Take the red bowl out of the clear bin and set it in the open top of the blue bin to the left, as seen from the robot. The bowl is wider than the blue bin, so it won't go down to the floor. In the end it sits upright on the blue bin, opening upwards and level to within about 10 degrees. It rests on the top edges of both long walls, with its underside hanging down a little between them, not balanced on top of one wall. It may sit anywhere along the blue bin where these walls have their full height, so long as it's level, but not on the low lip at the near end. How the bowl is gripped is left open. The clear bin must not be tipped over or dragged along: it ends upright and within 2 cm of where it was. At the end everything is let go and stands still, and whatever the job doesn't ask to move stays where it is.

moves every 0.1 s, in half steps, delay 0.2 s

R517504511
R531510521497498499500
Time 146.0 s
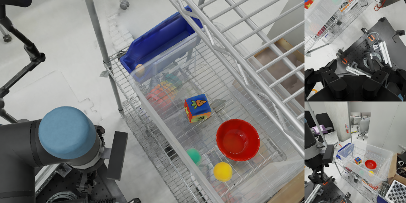C568 R467679279497600501486501401085

R559518543495494498500
R576524554492492496500
R600532569489490493500
R609536574488488491500
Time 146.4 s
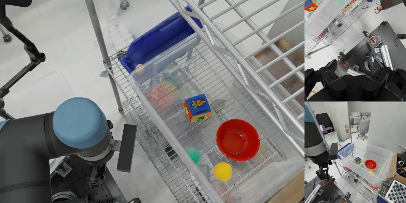C568 R474681284498600499488499401085

R615538581486486490492
R614536579484486491492
R614538577482484491484
R614542577482484490491
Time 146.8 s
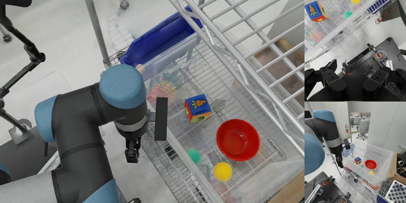C568 R494686297504600492495492400081

R613546575483482489484
R615550574483482489492
R614554570482482490485
R613558569482484490491
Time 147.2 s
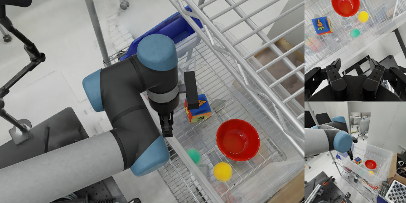C568 R515694311512598482505481402064

R610564565482484490484
R609570564484484491491
R606580560484484491488
R604584555487486492500
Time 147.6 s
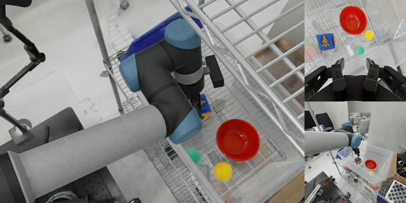C568 R535704324521594473513470405048

R599594548487488494500
R598598544489490493500
R586604534492494496500
R577606526
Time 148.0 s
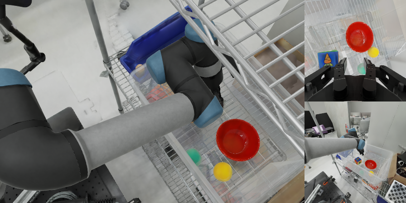C568 R554719333529590468519462410040

R558594514
R548584509
R530564500
R521552499
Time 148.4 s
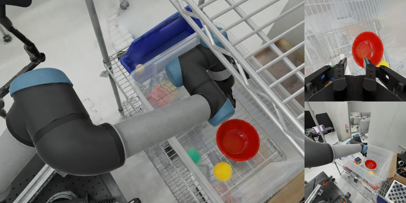C568 R568736338531589466520459411040

R509528497
R504514499
R501506497
R499506498
